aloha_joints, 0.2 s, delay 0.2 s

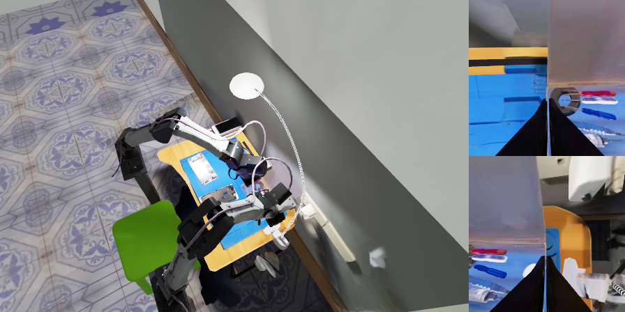R joints 14 119 75 -22 1 12, 453 -200 31, 40 8 -91, 4 -100 -7, 2. L joints -42 144 120 -46 -15 -43, 444 -32 33, 41 -3 -91, 5 -100 5, 2. Camera 144 -506 1074, 22 50 -84, 91 -41 0
[-0.733, 2.511, 2.090, -0.811, -0.260, -0.753, 0.02, 0.244, 2.071, 1.318, -0.392, 0.019, 0.216, 0.02]

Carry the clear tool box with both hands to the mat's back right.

[-0.735, 2.516, 2.104, -0.822, -0.272, -0.774, 0.00, 0.238, 2.069, 1.323, -0.385, 0.015, 0.181, 0.00]
